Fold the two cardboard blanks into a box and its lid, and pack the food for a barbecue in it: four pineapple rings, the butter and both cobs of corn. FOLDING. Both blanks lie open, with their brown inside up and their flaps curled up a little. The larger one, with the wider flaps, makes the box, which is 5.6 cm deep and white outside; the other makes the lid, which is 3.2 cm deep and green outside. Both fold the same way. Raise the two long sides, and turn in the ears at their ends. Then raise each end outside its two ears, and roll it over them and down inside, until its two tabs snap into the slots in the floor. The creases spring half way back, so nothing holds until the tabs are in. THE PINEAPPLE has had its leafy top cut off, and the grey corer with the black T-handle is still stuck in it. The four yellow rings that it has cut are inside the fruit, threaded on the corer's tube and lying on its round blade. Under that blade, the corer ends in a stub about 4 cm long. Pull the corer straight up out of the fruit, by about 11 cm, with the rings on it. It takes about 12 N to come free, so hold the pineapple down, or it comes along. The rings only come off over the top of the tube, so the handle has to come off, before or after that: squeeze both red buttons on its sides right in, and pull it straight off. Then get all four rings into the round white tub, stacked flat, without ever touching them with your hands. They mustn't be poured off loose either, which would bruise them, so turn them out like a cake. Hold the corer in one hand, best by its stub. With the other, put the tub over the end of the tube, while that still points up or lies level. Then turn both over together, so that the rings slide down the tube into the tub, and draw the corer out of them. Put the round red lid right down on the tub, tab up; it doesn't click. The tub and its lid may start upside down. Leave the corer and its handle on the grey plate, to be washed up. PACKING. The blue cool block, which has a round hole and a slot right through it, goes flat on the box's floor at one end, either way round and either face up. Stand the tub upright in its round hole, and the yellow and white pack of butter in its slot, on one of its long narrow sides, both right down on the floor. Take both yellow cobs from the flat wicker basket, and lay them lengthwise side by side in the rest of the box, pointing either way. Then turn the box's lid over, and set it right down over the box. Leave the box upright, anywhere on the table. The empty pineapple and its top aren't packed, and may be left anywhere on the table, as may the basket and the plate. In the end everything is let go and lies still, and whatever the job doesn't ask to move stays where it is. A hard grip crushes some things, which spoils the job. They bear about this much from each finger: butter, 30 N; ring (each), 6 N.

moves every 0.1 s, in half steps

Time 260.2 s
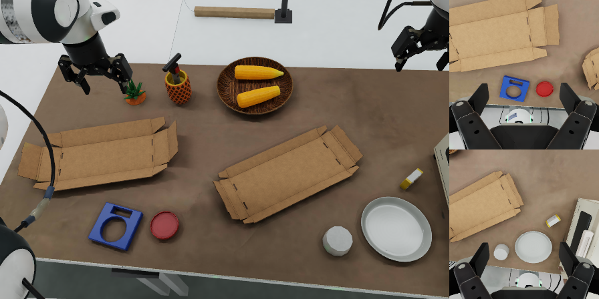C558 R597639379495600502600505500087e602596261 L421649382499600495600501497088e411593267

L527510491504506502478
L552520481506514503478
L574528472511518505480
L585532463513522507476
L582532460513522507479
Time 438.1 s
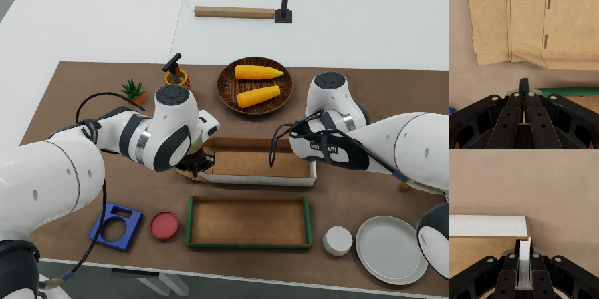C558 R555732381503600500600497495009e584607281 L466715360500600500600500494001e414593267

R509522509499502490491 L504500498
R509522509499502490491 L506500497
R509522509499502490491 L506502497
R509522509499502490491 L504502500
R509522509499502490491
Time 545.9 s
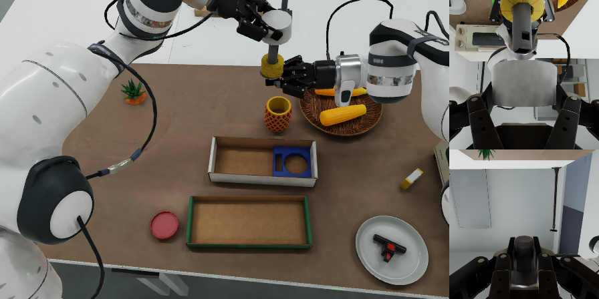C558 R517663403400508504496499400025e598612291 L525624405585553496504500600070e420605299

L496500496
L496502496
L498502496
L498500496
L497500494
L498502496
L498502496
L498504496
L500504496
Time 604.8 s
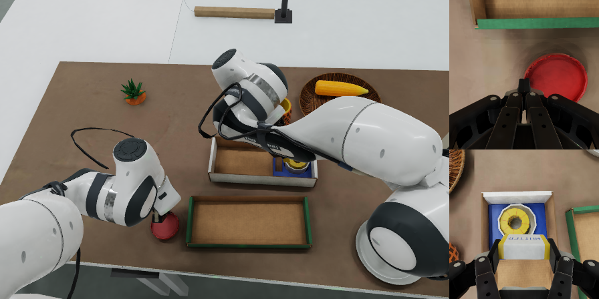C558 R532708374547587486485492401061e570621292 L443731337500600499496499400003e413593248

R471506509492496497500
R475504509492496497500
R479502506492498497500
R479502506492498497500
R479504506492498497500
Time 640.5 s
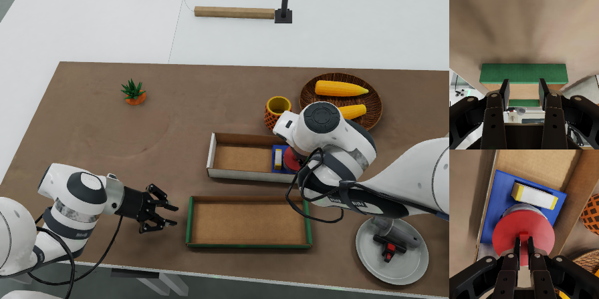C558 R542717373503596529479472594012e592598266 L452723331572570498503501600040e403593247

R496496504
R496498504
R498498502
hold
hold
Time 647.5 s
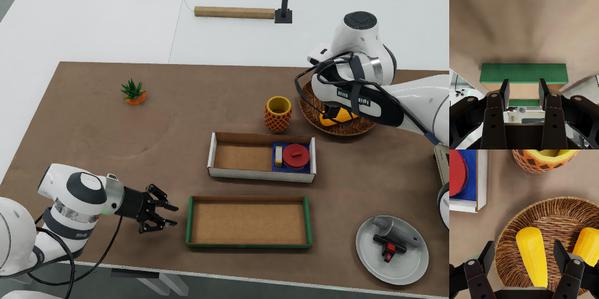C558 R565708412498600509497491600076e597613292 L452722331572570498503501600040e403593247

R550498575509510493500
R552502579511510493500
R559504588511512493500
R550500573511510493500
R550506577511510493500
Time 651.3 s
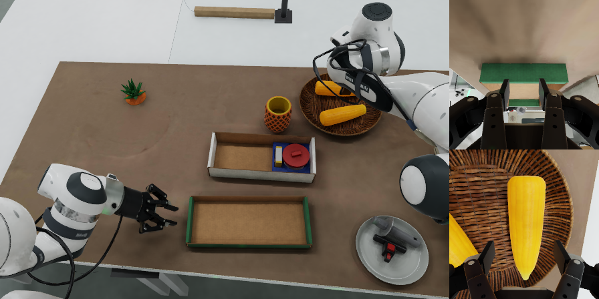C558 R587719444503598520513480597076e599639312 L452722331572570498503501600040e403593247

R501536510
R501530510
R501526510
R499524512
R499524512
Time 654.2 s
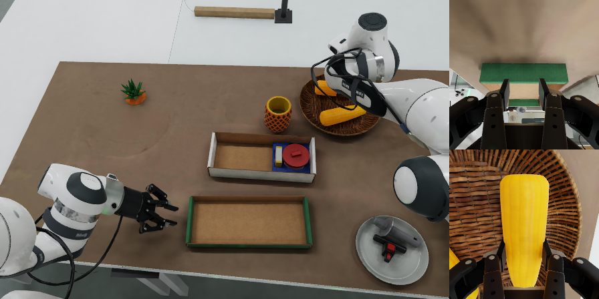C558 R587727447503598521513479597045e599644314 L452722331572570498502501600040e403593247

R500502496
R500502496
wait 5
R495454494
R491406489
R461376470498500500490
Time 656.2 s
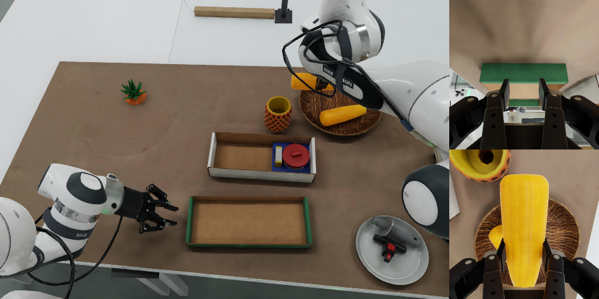C558 R561695427503599513512487598045e591623301 L452722331572570498502501600040e403593247

R442454448
R438458446498500504490
R438462442
R429464439499502506490
R442468448
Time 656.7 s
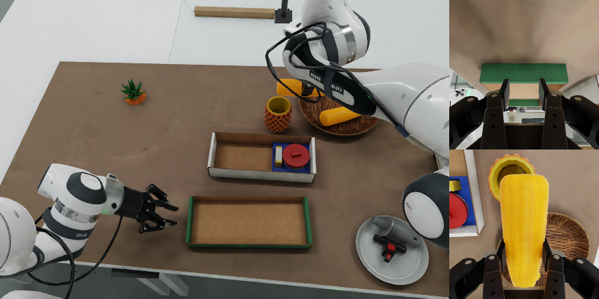C558 R547691416503599510511490599045e587619296 L452722331572570498502501600040e403593247

R440474446500502504490
R438480442498502504490
R429484437
R440484448
R440490448501500506490
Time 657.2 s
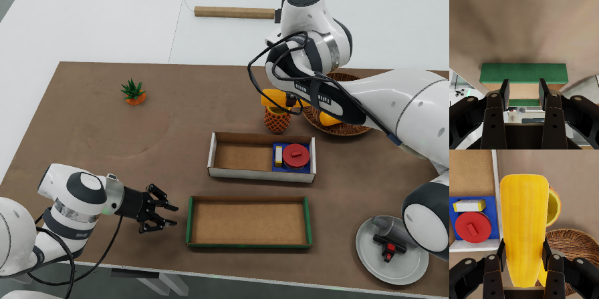C558 R535691407503600507511493599045e584616293 L452722331572570498502501600040e403593247

R438494446501500506490
R432500443499502506490
R443498452
R441504452
R439510452503502506490
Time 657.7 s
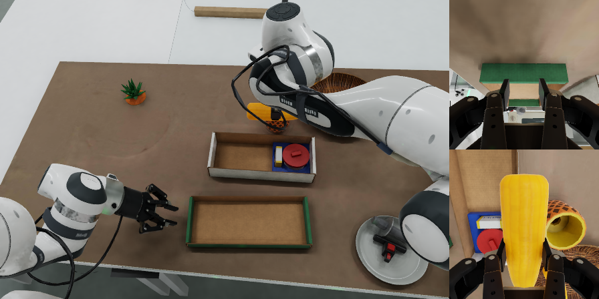C558 R524695397503600503511497599045e581615291 L452722331572570498502501600040e403593247

R433516451503500506490
R442510462505500508490
R442516464505500508490
R440522464505502508490
R438526462505502508490
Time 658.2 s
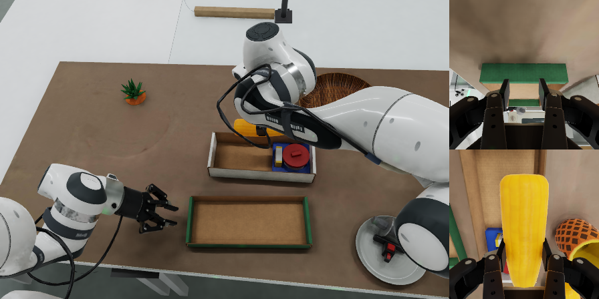C558 R515701389504600500510500600045e579614289 L452722331572570498502501600040e403593247

R443522470505502508490
R445520475505502510490
R452516483505502510490
R455514489505502510490
R457512492505502510490
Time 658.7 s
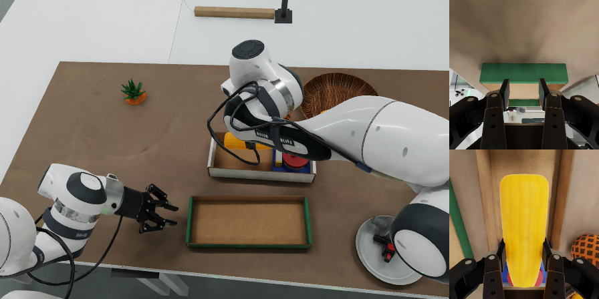C558 R508708381504600498510502600045e576615288 L452722331572570498502501600040e403593247

R459510496507502509490
R464506498507502509490
R466502499507502509490
R468500501507502509490
R468498503507502509490
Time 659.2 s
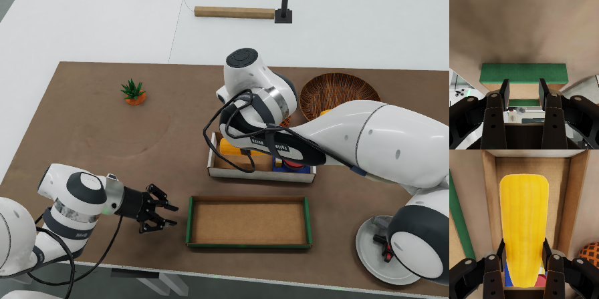C558 R504711378503600497510502600045e575615288 L452722331572570498502501600040e403593247

R468500503507502509490
R470498505507502509490
R475496507507502509490
R477492510507502507490
R479490510507502507490
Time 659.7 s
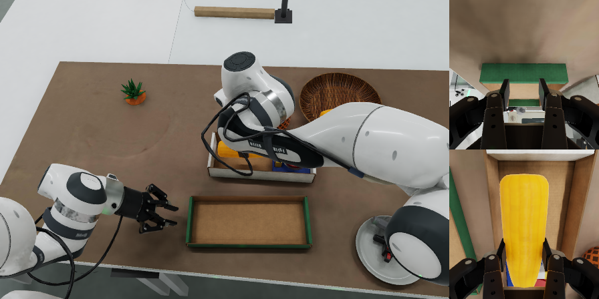C558 R503713377503600497510502599045e574615288 L452722331572570498502501600040e403593247

R479488512507500507490
R481488512507500509490
R485490510505500508490
R490492505
R496494500
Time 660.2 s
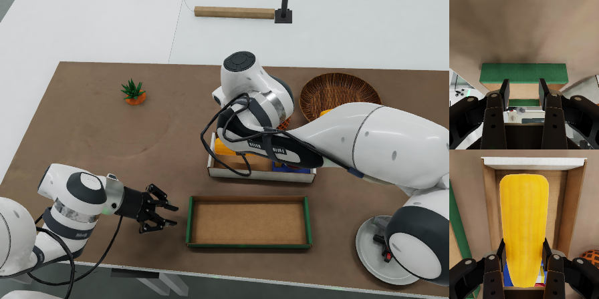C558 R500712379500600500510500600045e574615288 L452722331572570498502501600040e403593247

R500494500
R502496498
R504496498
R504496498
R504496498
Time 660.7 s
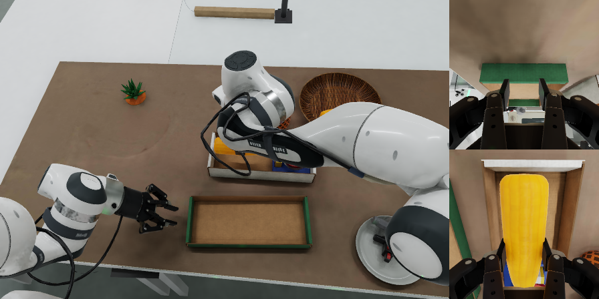C558 R500711379499600500510500599045e575615288 L452722331572570498502501600040e403593247

R504498498
R504500498
R504500496
R502502496
hold
hold
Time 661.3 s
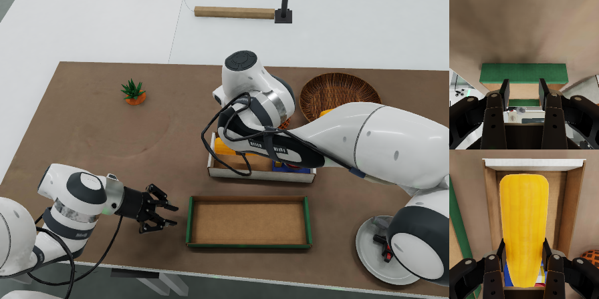C558 R500711379499600500510500599045e575615288 L452722331572570498502501600040e403593247

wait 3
R500524502
R500548502
R494560503
R486564505
R485558510
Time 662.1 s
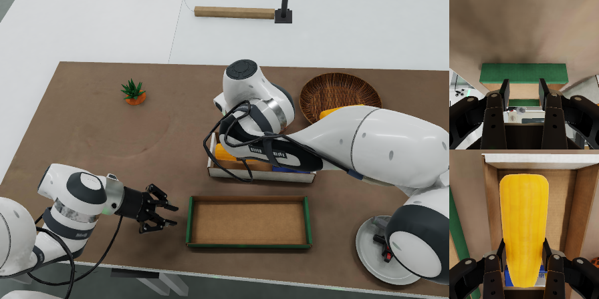C558 R500718377499600499510501600045e575616289 L452722331572570498502501600040e403593247

R483550512
R484542506
R486536499
R488526499
R490524499
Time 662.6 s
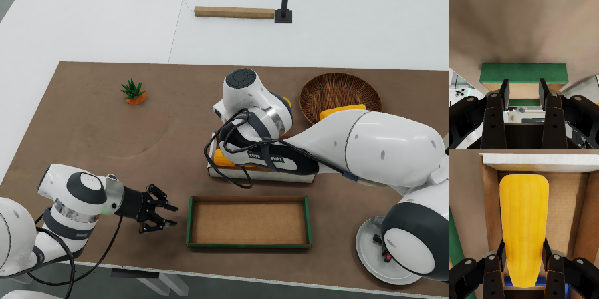C558 R499723376498600498509502600045e574617290 L452722331572570498502501600040e403593247

R492524503504504498490
R494526505504504498490
R497528506506502497490
R497528508506502497490
R497530508506502497490
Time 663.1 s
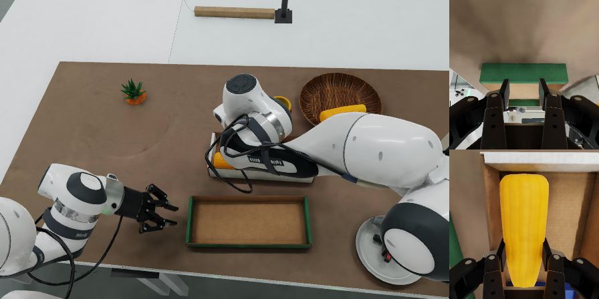C558 R499726374498600498509502600045e574617290 L452722331572570498502501600040e403593247

R497524510504502496490
R497520512504502496490
R497516512504502496490
R497514512504502496490
R495514513506502495490
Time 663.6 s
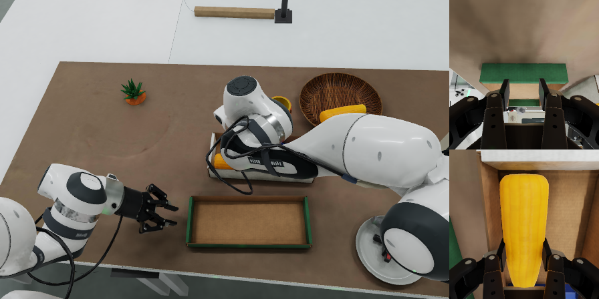C558 R499727374498600498510502600045e574617290 L452722331572570498502501600040e403593247

R495514513506502495490
R495512513504502496490
R495508513
R495504513
R497500512
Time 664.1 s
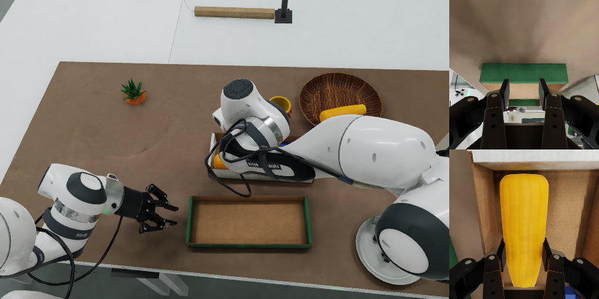C558 R499729375500600500511500599045e572618291 L452722331572570498502501600040e403593247

R497500508
R498500504
hold
hold
hold
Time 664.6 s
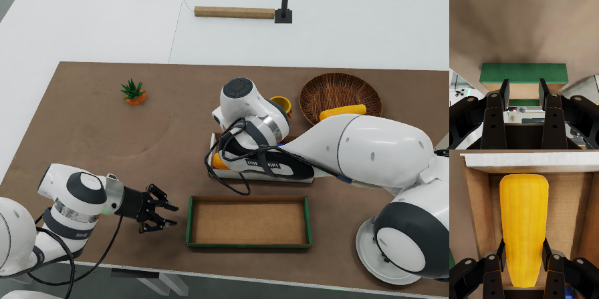C558 R498729376499600500511500599045e572619291 L452722331572570498502501600040e403593247

R502500496
R502500496
R502500496
R502500496
R502500496
R502500496
R502500496
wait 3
R502498500
R502496500
R500494500
R500494500
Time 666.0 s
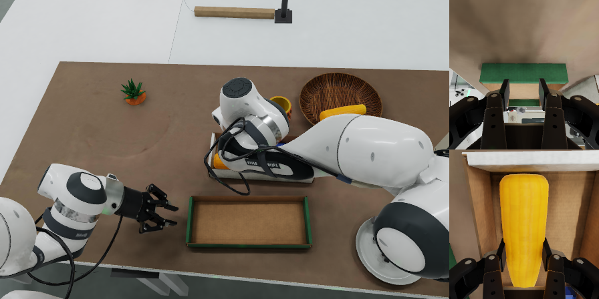C558 R498729376500600499511501599045e572619291 L452722331572570498502501600040e403593247

R498492502500500502514
R498490502500500502510
R498490502500500502510
R498490502500500502506
R500446504
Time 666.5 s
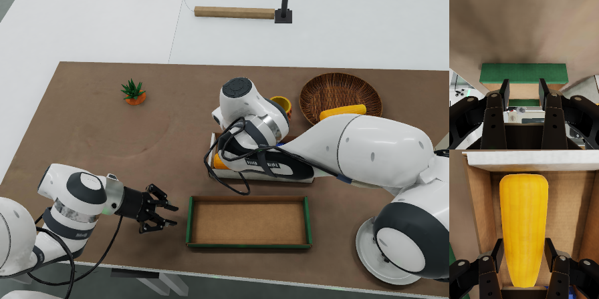C558 R498729376500600499511501599055e572619291 L452722331572570498502501600040e403593247

R505400506
R536380518500494502508
R569374529500490502508
R586396532498486504521
R590422533497486506514
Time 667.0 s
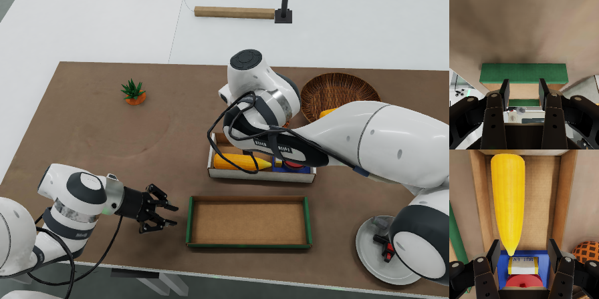C558 R508710382502600501508498600069e576614288 L452722331572570498502501600040e403593247

R583440528497486506513
R554462515497488506500
R550468513497488506500
R554466515497486506500
R567462523497486506500
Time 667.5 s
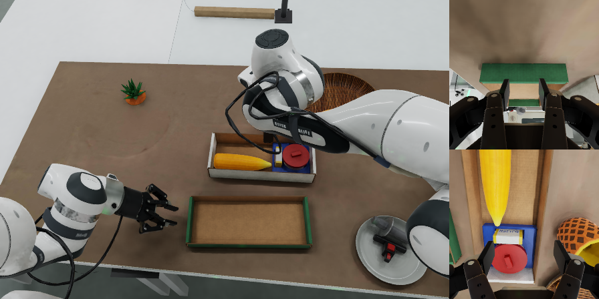C558 R520704388502600501503499600076e582612287 L452722331572570498502501600040e403593247

R554466517497488506500
R558468520497488506500
R563472524497486506500
R571472529497484506500
R554478521499488506500
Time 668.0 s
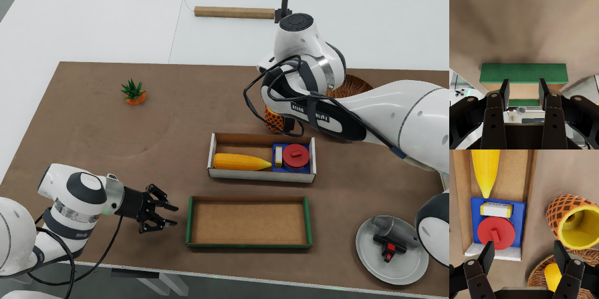C558 R532700393503600500498500600076e585611287 L452722331572570498502501600040e403593247

R559482522499488506500
R561488524499486506500
R571490529499484506500
R555490523497488508500
R557498526497488508500
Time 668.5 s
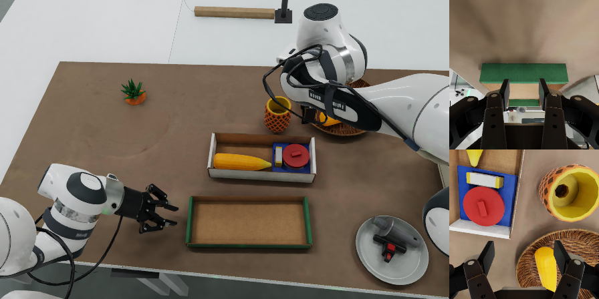C558 R546698400503600501492500600076e589611289 L452722331572570498502501600040e403593247

R559504530499486508500
R568512537499484508500
R549512531499488508500
R550520535499488508500
R550526539499486508500
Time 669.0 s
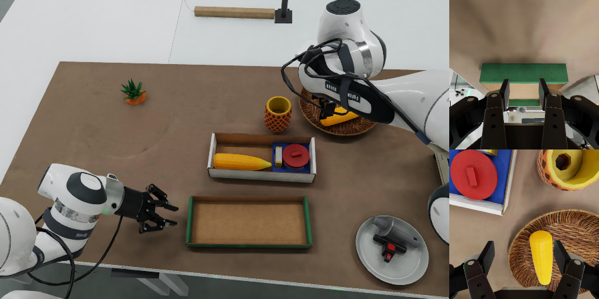C558 R558700404504600499487501599076e592612290 L452722331572570498502501600040e403593247

R559532546501486510500
R544526540501488510500
R545532544503488510500
R545536546503488510500
R549542549505486510500
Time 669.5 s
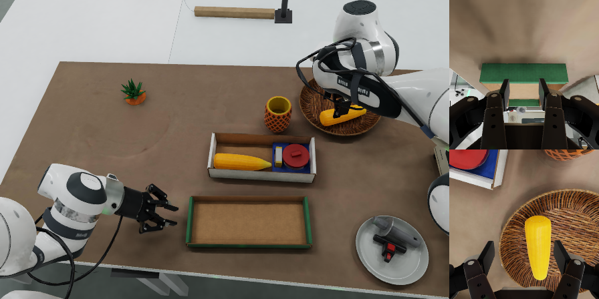C558 R570706408504600498482503598076e595615294 L452722331572570498502501600040e403593247

R541536544505488510500
R536532543505490510500
R528528537505490510500
R524522536505490510500
R520520534505492510500
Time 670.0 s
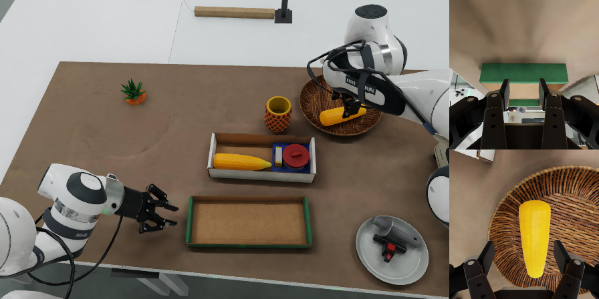C558 R579712413503600497477503597076e598619298 L452722331572570498502501600040e403593247

R517518532505492510500
R513514531505492508500
R511514529507494507500
R509512527507494507500
R509512525507494507500
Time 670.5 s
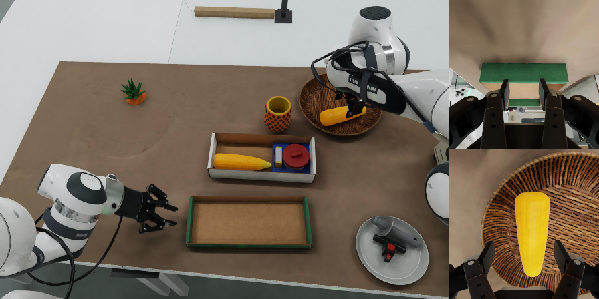C558 R582715415503600497476503597076e599621300 L452722331572570498502501600040e403593247

R511510525505494508500
R508508523505494508500
R504506522505494508500
R500504520505494508500
R498502518505496508500
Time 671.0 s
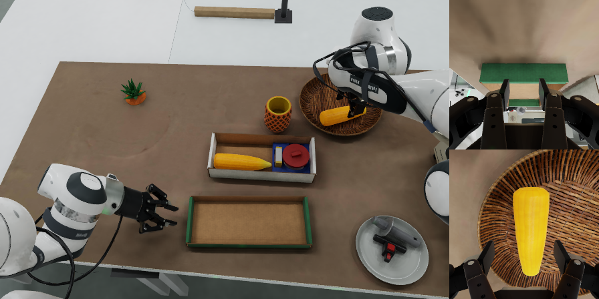C558 R584716416503600497475503597076e600622301 L452722331572570498502501600040e403593247

R498500516505496508500
R498500516505496508500
R497500514505496508500
R499502510505498506500
R499502506
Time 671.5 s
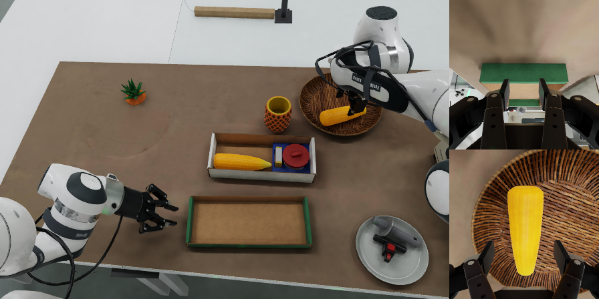C558 R584716418500600499473501596076e600623301 L452722331572570498502501600040e403593247

hold
R496500498
R496500496
R498500496
R498500496
R498500496
R498500496
R500500496
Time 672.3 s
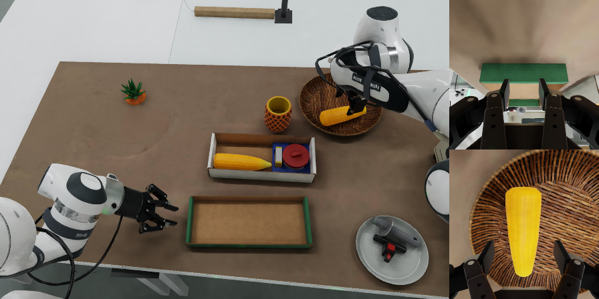C558 R583716418499600500473500596076e600623302 L452722331572570498502501600040e403593247

R500500496
R502500496
R502500496
R502500496
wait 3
R502496498
R502496498
R502512498
R502526498
R502526498
R502530500
R504532502
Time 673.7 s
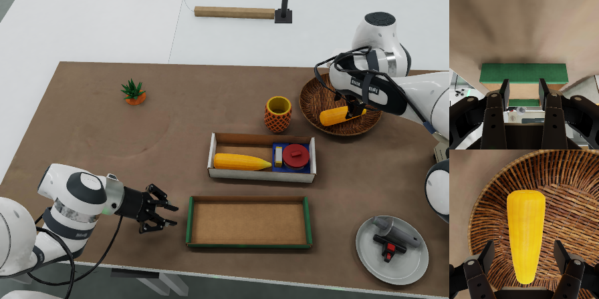C558 R583719417499600500473500596076e600623302 L452722331572570498502501600040e403593247

R504534504
R505528506
R505526508
R505526510
R505528510
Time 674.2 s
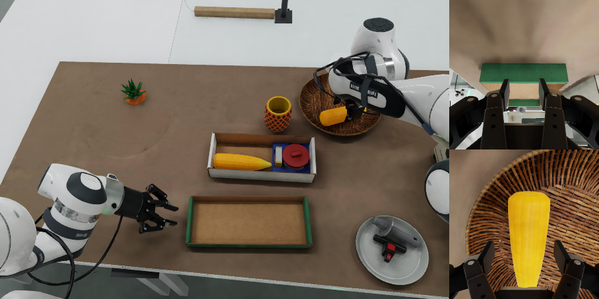C558 R583723417499600500473500596076e600623302 L452722331572570498502501600040e403593247

R505530510
R505530512
R505524512
R503518512
R503512512
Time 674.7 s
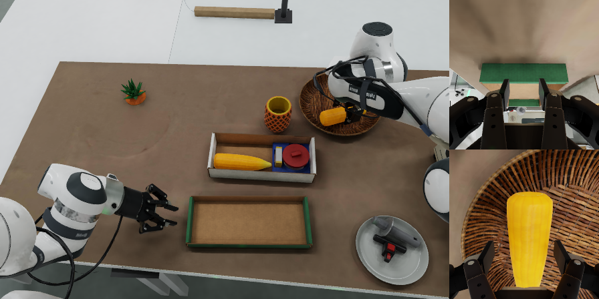C558 R583726417499600500473500596076e600624303 L452722331572570498502501600040e403593247

R503510512
R503510510
R503510510
R503510510500502498460
R503506510500502498460
R503504510500500498460
